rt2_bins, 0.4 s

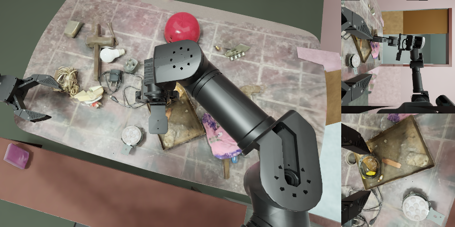R 478 -59 89, 15 5 -99, -27 96 1, 87. L 360 216 203, -1 -100 0, -100 1 -1, 86. Camera 270 -168 761, 25 8 -97, 25 -97 -1

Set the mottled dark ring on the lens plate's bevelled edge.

0 138 123 127 127 126 143 37 128 128 128 128 128 128 48
